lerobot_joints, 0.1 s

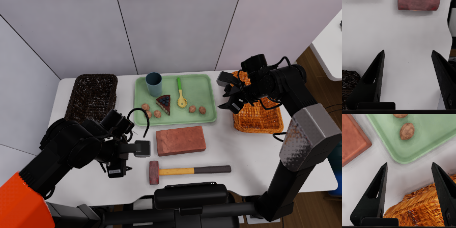R joints 13 116 -117 71 21 -44, 368 -193 163, 27 45 -85, 86 -52 0, 49. L joints -39 94 -98 81 -8 47, 174 160 184, 3 -27 -96, -100 0 -4, 54. Camera 50 29 766, 42 -3 -91, -7 -100 0
{"right_j1.pos": 12.9, "right_j2.pos": 115.9, "right_j3.pos": -117.4, "right_j4.pos": 70.8, "right_j5.pos": 20.6, "right_j6.pos": -44.0, "right_grip.pos": 53, "left_j1.pos": -39.5, "left_j2.pos": 93.9, "left_j3.pos": -97.7, "left_j4.pos": 80.5, "left_j5.pos": -8.5, "left_j6.pos": 46.6, "left_grip.pos": 58}

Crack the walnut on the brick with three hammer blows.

{"right_j1.pos": 12.6, "right_j2.pos": 115.3, "right_j3.pos": -115.7, "right_j4.pos": 69.4, "right_j5.pos": 20.8, "right_j6.pos": -44.2, "right_grip.pos": 54, "left_j1.pos": -39.4, "left_j2.pos": 93.8, "left_j3.pos": -98.0, "left_j4.pos": 80.6, "left_j5.pos": -8.5, "left_j6.pos": 46.4, "left_grip.pos": 59}
